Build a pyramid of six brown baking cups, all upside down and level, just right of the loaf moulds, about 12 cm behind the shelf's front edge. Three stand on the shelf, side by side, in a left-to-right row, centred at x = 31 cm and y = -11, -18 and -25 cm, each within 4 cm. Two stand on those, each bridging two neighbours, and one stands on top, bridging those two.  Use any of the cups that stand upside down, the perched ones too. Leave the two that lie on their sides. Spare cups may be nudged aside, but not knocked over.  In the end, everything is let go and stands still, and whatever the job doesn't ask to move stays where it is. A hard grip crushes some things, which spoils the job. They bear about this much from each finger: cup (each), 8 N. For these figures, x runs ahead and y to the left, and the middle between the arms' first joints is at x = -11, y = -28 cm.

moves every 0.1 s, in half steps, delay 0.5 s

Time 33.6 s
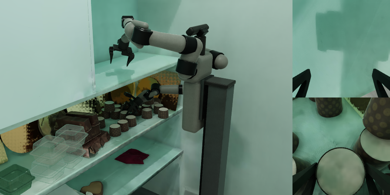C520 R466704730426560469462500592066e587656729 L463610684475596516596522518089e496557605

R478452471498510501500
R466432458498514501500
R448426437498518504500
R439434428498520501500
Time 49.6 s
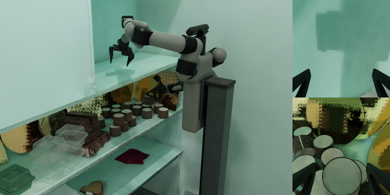C520 R506684772415535540543500590074e620665707 L463610684475596516596522518089e496557605

R501504502
hold
hold
R501502502500502500485
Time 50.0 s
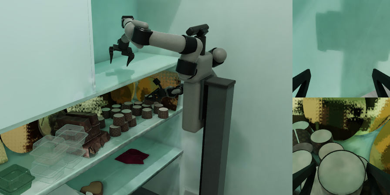C520 R506690772415535540543500590074e619665707 L463610684475596516596522518089e496557605

R501500502500502500485
R500502500500500500493
hold
R494490495
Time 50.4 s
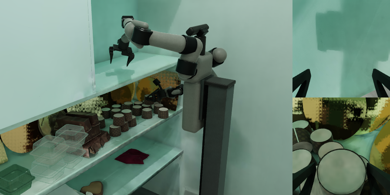C520 R506690772415535540543500590074e619665708 L463610684475596516596522518089e496557605

R486480488
R468462464500496500500
R454448442498492501500
R446452418501488502500
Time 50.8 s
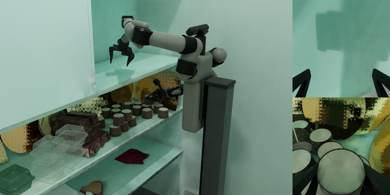C520 R506690773416535541543500590060e619665708 L463610684475596516596522518089e496557605

R444460405501486502500
R444470395500484500500
R445468399503484500500
R445468399503486500500
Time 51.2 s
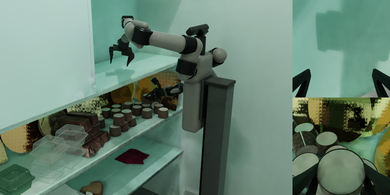C520 R502686767415536539541500591060e618665709 L463610684475596516596522518089e496557605

R445468399503486500500e454516485
R445466399501484502500e448518477
R443466397500484503500
R445472399501484502500
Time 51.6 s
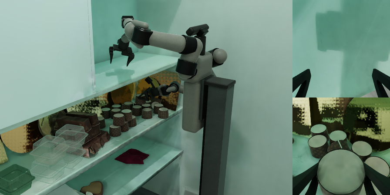C520 R490680746411536528531501595060e613666710 L463610684475596516596522518089e496557605

R447480405503484500500
R457486422503484500500e454510472
R463490438503486500500e462512466
R476498455499490498500
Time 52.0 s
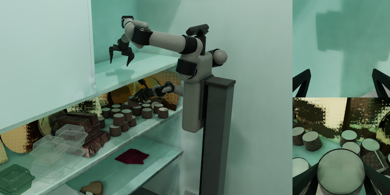C520 R478675723408535518519501598060e605668708 L463610684475596516596522518089e496557605

R486504468499492498500
R494498492
Re498504487
Re499504488
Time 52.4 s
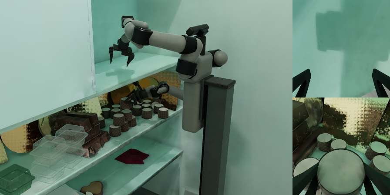C520 R468670704406534507507499600060e595670705 L463610684475596516596522518089e496557605

hold
hold
hold
hold
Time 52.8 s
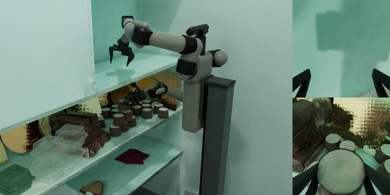C520 R466671699406535503502499600060e592670703 L463610684475596516596522518089e496557605

hold
hold
hold
R493506490
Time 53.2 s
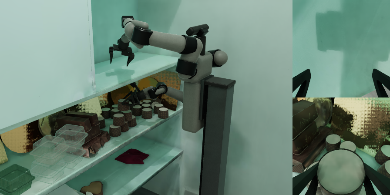C520 R466671698406535502502499600060e592671702 L463610684475596516596522518089e496557605

R487512480
R488520477
R491520484e499508468
R496520495e502508466
R498522494
R499514498
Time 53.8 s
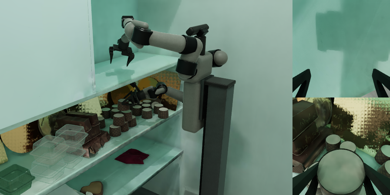C520 R465671698406535502502500600060e592671701 L463610684475596516596522518089e496557605

R498506501
hold
hold
hold
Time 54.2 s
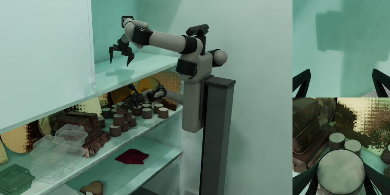C520 R464675694406535502502500600060e591672696 L463610684475596516596522518089e496557605

hold
hold
hold
hold
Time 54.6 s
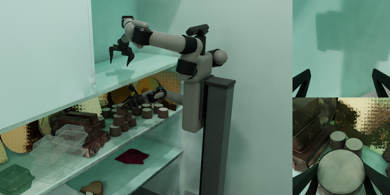C520 R464676694406535502502500600060e592672696 L463610684475596516596522518089e496557605

R500500500500500500515
R500500500500500500515
R513496500500500500508
R523492500
R549490498500500503500e549500486
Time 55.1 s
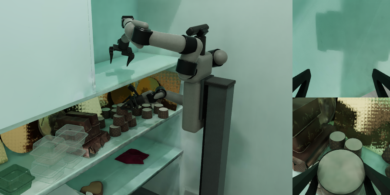C520 R464676694406535502502500600060e592672696 L463610684475596516596522518089e496557605

R569492496e574498485
R578502494498500504500
R575502497500500507500
R555506497501500504500
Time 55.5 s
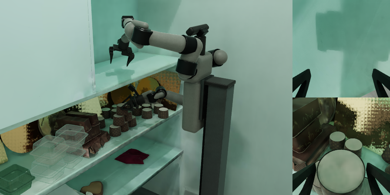C520 R465675694406534502502500600074e594672695 L463610684475596516596522518089e496557605

R536506495500500503500
R517500500
R507496502
hold
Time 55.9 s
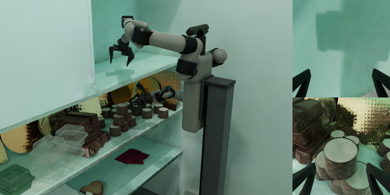C520 R477673694405530502502500600074e605671694 L463610684475596516596522518089e496557605

hold
hold
hold
hold
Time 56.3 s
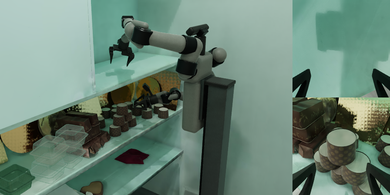C520 R483674694404528502502500600074e614670694 L463610684475596516596522518089e496557605

hold
hold
hold
hold
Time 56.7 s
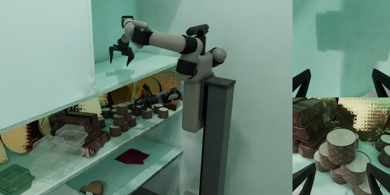C520 R483674694404528502502500600074e614669694 L463610684475596516596522518089e496557605

hold
hold
hold
hold
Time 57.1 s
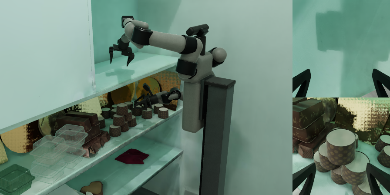C520 R483674694404528502502500600074e614669694 L463610684475596516596522518089e496557605

hold
hold
hold
hold
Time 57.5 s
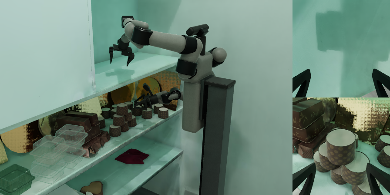C520 R483674694404528502503500600074e614669694 L463610684475596516596522518089e496557605

done
